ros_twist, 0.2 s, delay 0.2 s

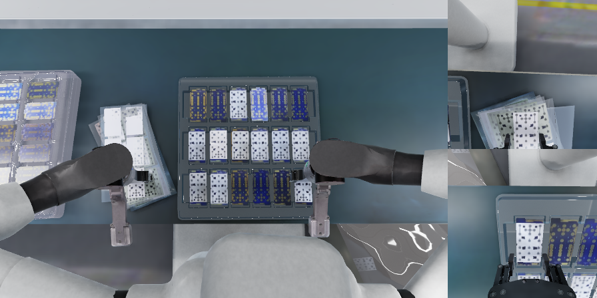R 252 -153 40, -1 0 -100, 0 100 0, 46. L 249 282 44, 0 0 -100, -8 100 0, 49. Camera 131 55 1137, 18 0 -98, 0 -100 0

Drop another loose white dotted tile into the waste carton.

right_twist: {linear: {x: 0.114, y: 0.000, z: -0.002}, angular: {x: -0.01, y: -0.02, z: 0.01}}
right_gripper: {position: 0.048}
left_twist: {linear: {x: 0.000, y: 0.000, z: 0.000}, angular: {x: 0.00, y: 0.00, z: 0.00}}
left_gripper: {position: 0.048}
